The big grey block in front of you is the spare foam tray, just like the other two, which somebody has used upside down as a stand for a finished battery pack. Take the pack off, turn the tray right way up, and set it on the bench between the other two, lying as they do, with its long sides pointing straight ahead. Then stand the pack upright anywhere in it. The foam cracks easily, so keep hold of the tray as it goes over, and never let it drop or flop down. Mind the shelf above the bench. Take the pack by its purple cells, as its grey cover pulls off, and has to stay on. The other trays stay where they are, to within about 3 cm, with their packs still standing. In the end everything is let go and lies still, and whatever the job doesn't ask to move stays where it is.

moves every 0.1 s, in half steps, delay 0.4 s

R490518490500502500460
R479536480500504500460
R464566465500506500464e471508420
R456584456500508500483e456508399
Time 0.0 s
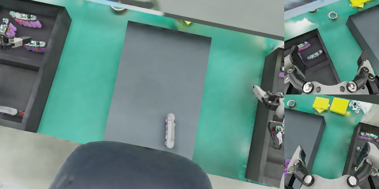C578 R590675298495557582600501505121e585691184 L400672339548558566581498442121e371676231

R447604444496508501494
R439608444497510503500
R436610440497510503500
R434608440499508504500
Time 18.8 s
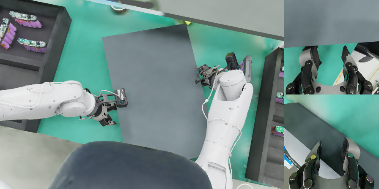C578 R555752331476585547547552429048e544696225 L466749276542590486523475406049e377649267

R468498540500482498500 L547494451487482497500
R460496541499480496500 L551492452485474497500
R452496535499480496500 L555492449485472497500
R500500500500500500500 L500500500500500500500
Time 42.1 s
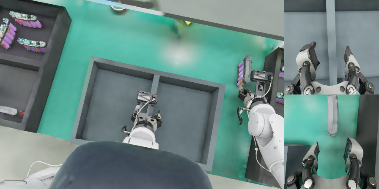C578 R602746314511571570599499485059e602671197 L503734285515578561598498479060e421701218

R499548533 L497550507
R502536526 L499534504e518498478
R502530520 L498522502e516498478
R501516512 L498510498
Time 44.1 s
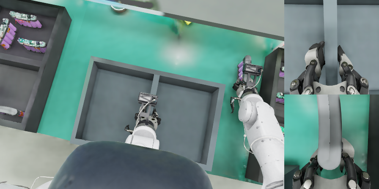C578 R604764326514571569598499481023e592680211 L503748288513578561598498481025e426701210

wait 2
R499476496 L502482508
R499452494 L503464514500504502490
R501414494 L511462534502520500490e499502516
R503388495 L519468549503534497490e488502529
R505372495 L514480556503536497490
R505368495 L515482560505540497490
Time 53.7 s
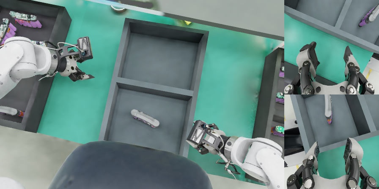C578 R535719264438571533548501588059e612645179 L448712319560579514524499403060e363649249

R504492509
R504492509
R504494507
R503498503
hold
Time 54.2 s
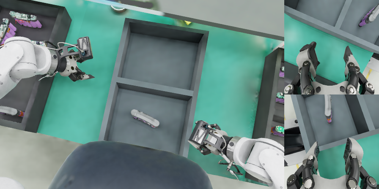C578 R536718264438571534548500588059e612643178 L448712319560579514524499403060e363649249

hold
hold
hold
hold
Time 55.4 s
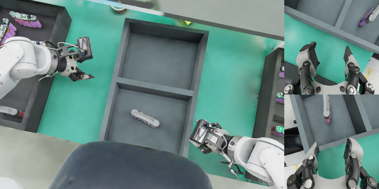C578 R536717265439571534548499588059e612643178 L448712319560579514524499403060e363649249

hold
hold
hold
hold
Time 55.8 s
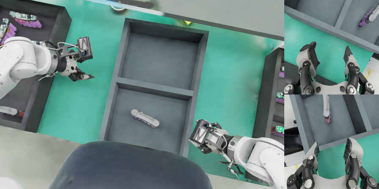C578 R536717265439571534548499588059e612643178 L448712319560579514524499403060e363649249

done
